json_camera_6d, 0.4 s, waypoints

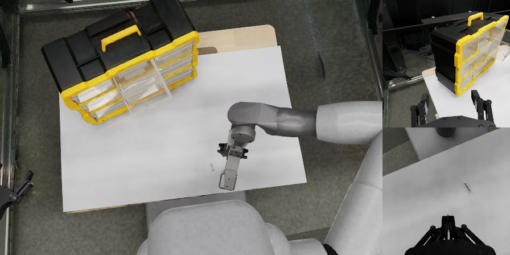R 121 93 1066, -4 40 92, -98 -21 4, 2. L -421 103 809, 25 -85 46, 97 25 -7, 72. Camera 1132, 0 -22 -97
{"right": {"position": [0.121, 0.093, 1.066], "rotation": [-0.209, 0.894, -0.397, -0.977, -0.209, 0.044], "gripper": 0.002}, "left": {"position": [-0.421, 0.103, 0.809], "rotation": [0.057, -0.461, -0.886, 0.967, 0.246, -0.066], "gripper": 0.072}}

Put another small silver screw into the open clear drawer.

{"right": {"position": [0.084, 0.015, 0.956], "rotation": [-0.529, 0.672, -0.519, -0.810, -0.582, 0.072], "gripper": 0.000}, "left": {"position": [-0.421, 0.103, 0.809], "rotation": [0.057, -0.461, -0.886, 0.967, 0.246, -0.066], "gripper": 0.072}}
